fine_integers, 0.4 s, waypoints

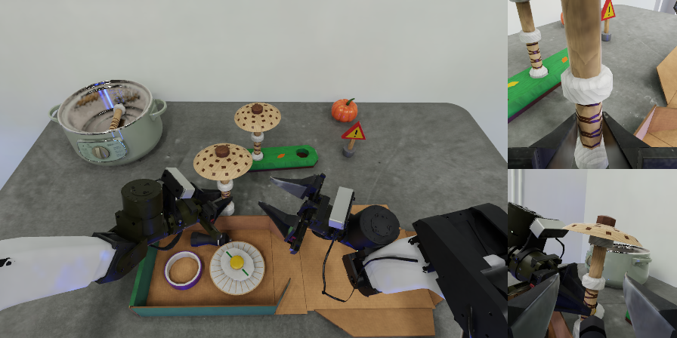R 385 -64 169, 38 90 20, 91 -40 6, 53. L 426 28 98, 61 -73 -32, -76 -65 2, 19. Camera 73 -34 605, 65 0 -76, 0 -100 0
38533,-6429,16930,-13052,-9196,-16603,5256,42643,2766,9846,20104,-9078,14302,1945

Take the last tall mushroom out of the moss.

38960,-6721,15799,-13560,-8946,-16384,5354,42945,2599,11573,19552,-9137,14874,0
